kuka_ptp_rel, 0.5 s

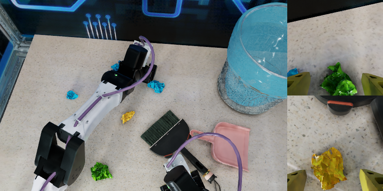R joints 45 91 41 -17 10 13, 249 -95 18, 39 16 -91, 48 -87 6, 62. L joints -23 158 139 -21 -6 -6, 649 49 35, 73 -19 -66, -26 -97 -1, 60. Camera 167 7 759, 44 3 -90, 9 -100 1

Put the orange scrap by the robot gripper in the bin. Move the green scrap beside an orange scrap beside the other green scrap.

R: PTP_REL {A1 0.08, A2 1.03, A3 -1.13, A4 2.37, A5 -0.11, A6 0.16}
R: GRIP(48.7)
L: PTP_REL {A1 -0.01, A2 -0.04, A3 -1.58, A4 1.57, A5 -0.04, A6 -0.24}
L: GRIP(53.3)
